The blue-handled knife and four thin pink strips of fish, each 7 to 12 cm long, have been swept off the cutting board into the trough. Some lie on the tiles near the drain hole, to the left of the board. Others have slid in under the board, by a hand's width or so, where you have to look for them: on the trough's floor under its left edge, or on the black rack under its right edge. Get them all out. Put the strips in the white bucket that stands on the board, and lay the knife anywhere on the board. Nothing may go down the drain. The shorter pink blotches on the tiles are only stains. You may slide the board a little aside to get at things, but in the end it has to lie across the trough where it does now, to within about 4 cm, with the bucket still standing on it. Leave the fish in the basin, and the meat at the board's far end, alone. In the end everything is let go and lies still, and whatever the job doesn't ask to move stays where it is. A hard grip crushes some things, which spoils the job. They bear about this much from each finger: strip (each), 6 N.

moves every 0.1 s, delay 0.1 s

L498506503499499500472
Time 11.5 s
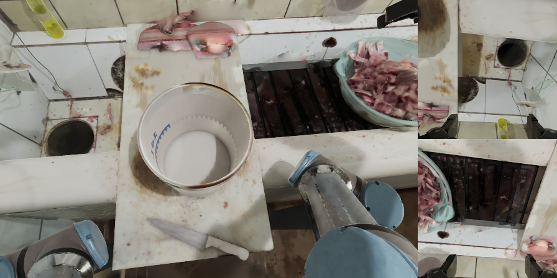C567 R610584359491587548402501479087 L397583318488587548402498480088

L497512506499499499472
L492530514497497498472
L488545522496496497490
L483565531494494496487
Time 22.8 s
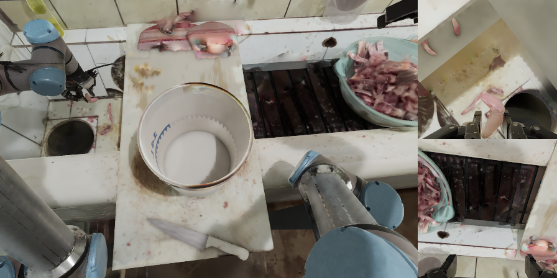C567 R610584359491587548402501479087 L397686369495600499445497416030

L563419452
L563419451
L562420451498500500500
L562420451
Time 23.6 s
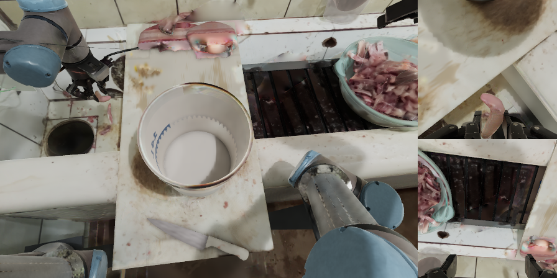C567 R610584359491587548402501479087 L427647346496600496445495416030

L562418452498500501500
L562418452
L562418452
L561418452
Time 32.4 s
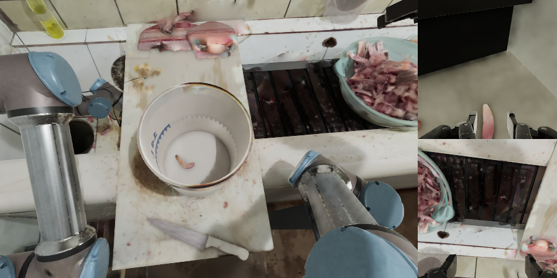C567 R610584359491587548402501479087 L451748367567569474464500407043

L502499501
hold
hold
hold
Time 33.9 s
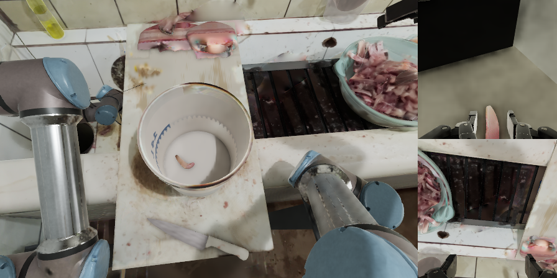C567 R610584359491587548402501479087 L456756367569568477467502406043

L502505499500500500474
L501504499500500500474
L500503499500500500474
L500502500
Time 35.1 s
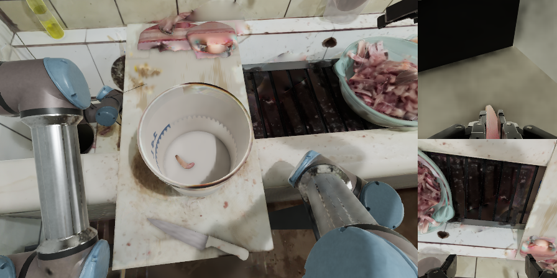C567 R610584359491587548402501479087 L454754367569568477467502406017

L473478509
L477483508
L484488506
L490492505
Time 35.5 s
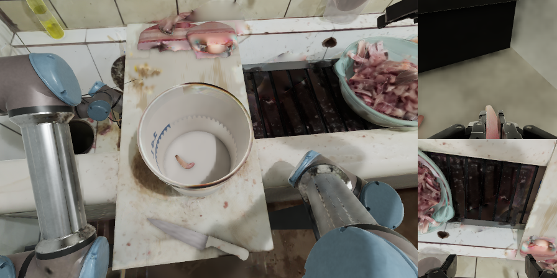C567 R610584359491587548402501479087 L449750369569568477467502406017

L494495503
L496496502
L497497502
L498497502
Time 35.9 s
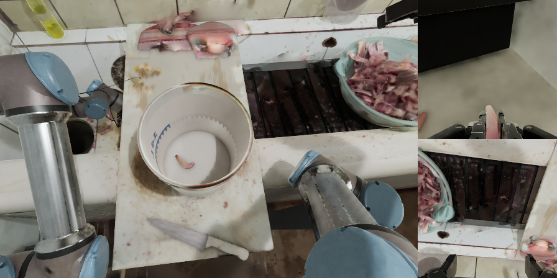C567 R610584359491587548402501479087 L447749369569568477467502406017

L498498501
L499498501
hold
hold
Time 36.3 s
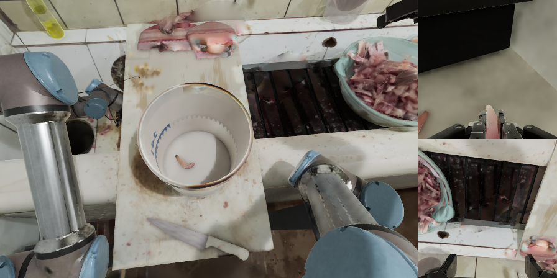C567 R610584359491587548402501479087 L447748369569568477467502406017

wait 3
L493500499500500501500
L486499499501499502500
L466496498503498506500
L448493497506497510500
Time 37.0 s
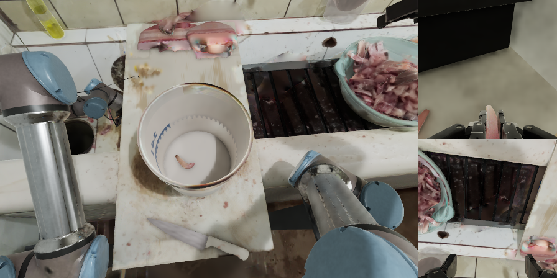C567 R610584359491587548402501479087 L445748369569569478467503406017

L427483497508497515500
L412475496510496519500
L407459497510497523500
L406447498510498526500
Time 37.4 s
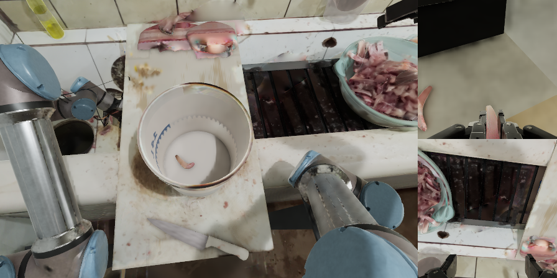C567 R610584359491587548402501479087 L427744369560579485469505405017

L415431499508499528500
L423419501507501529500
L436408500505501529500
L447401499504502529500
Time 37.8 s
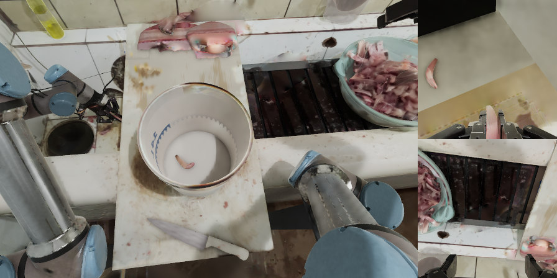C567 R610584359491587548402501479087 L407727369540591491468504405017

L463395492502502527500
L478392486501503524500
L497392475501502520500
L511394467500502517500
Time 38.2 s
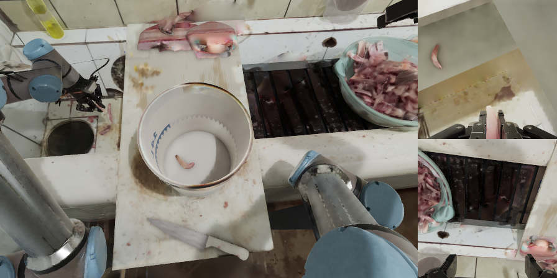C567 R610584359491587548402501479087 L398701367518598492466499406017

L527400459500501512500
L538405453500501509500
L546410449499501507500
L551412446499501505500
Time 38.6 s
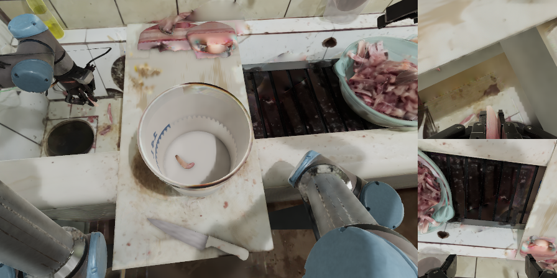C567 R610584359491587548402501479087 L405677358508599492465495406017

L553414445499501504500
L554414444499500504500
L554415444499500504500
L554415444499500504500
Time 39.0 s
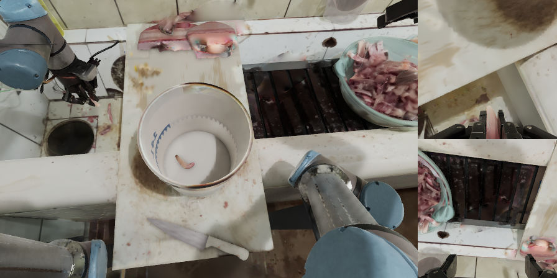C567 R610584359491587548402501479087 L417656345505599491465493407017

L554414445499500504500
L554414445499501504500
L554414445499501504500
L554413445499501504500
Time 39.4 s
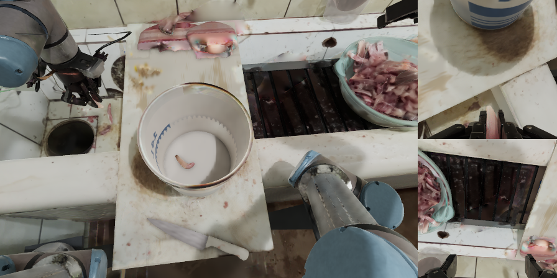C567 R610584359491587548402501479087 L431635332501600490465491407017

L554413445500501504500
L554413444500500504500
L560420444499500503500
L566427443499500503500
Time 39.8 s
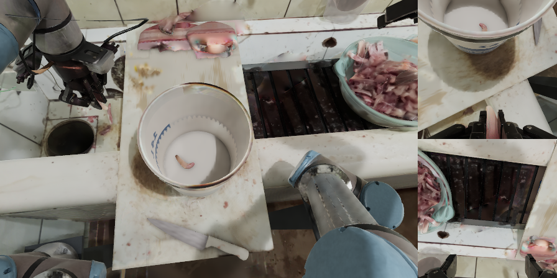C567 R610584359491587548402501479087 L444614319498599490465490407017

L578450445498500503500
L587470447498501503500
L593500454497501503500
L596523461497501503500
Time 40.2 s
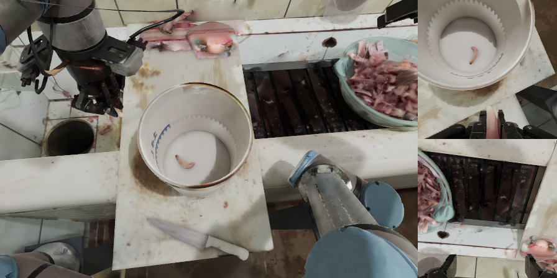C567 R610584359491587548402501479087 L463603306496599488465488407017

L594545468496500501500
L591559473495500499500
L583573478493500496500
L576584481491499493500
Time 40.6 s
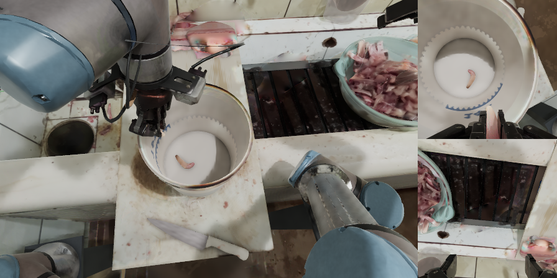C567 R610584359491587548402501479087 L485614299495599485465484408017

L564594486489499489500
L555601490488499486500
L538607491488499489500
L525611490487499493500
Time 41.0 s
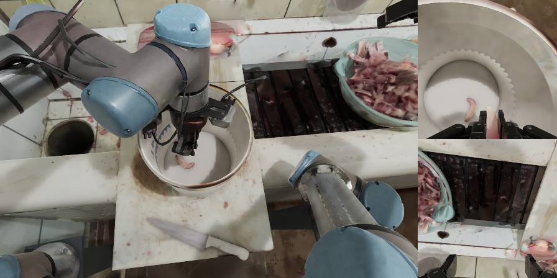C567 R610584359491587548402501479087 L500636296504597477464480409017

L505609488489500503500
L490606486490501511500
L479591485493502518500
L473578484495503522500
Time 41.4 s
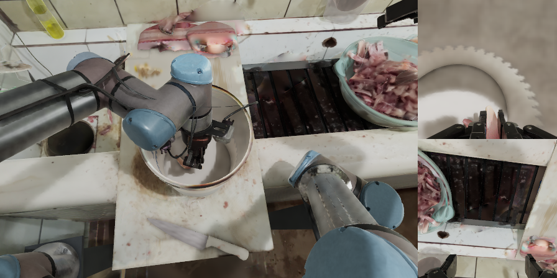C567 R610584359491587548402501479087 L501662294502595468465471411017

L475559486497503520500
L478543489498502517500
L485528492499502511520
L491518495499501507520
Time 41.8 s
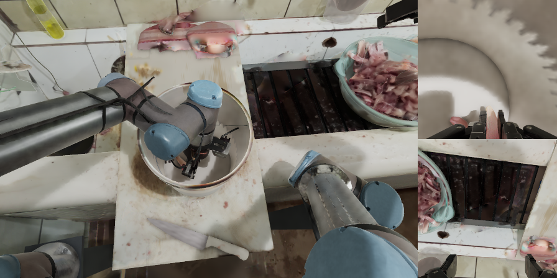C567 R610584359491587548402501479087 L495675291486593466468463413017

L495511496499501504520
L498506497500500502520
L499504498500500501506
L499503498
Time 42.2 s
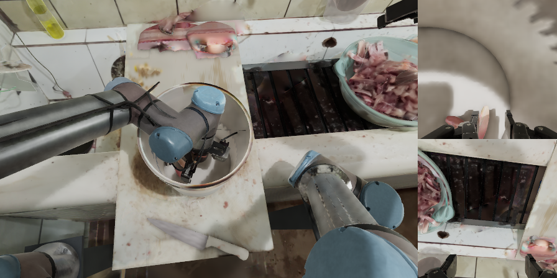C567 R610584359491587548402501479087 L494677291483592466469462413037

L500502499
L500502499
hold
hold
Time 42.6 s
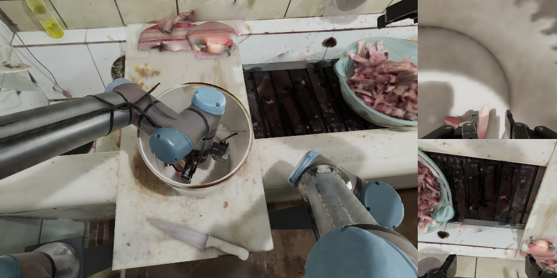C567 R610584359491587548402501479087 L494677290483592466469462413037

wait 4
L502493502500500499500
L503487504501500497500
L507469510502500494500
L511451516504500490500
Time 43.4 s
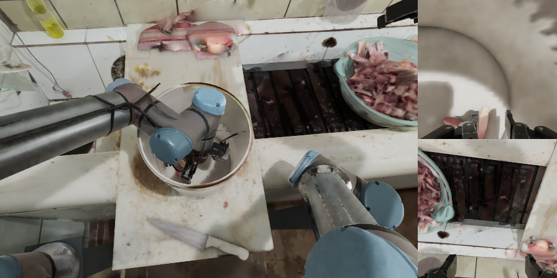C567 R610584359491587548402501479087 L495676290484593466469462413037

L513430520506499489519
L514413521507499488519
L510401518508499490519
L506393515509499493519
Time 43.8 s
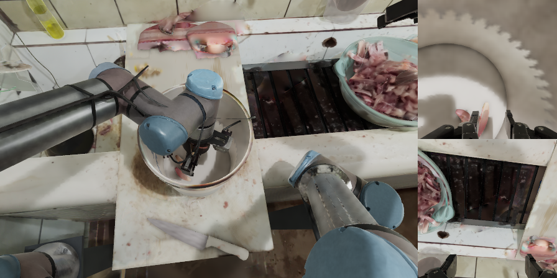C567 R610584359491587548402501479087 L498660295492595470466469411052

L497389511510499496500
L489388508510499499500
L473392507510499500500
L460396508510499501500
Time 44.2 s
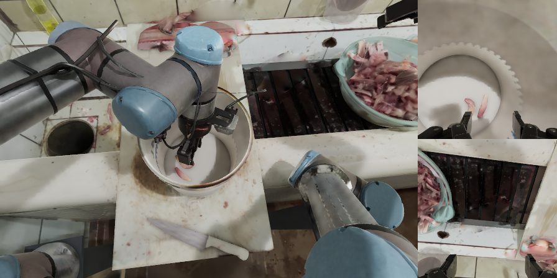C567 R610584359491587548402501479087 L497633298495597478466477409056

L443406510510499501500
L430416513509499500500
L418436521508498500500
L409455529507497499500
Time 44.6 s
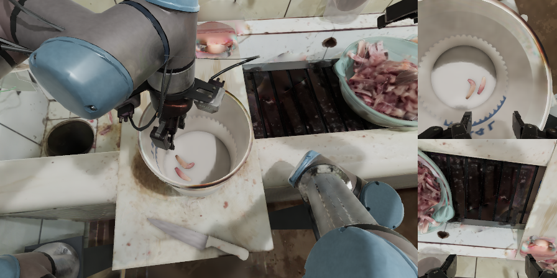C567 R610584359491587548402501479087 L483612301495599485467484407056

L410486539506497499500
L413512546505496500500
L419535552504496500500
L425550556503496500500
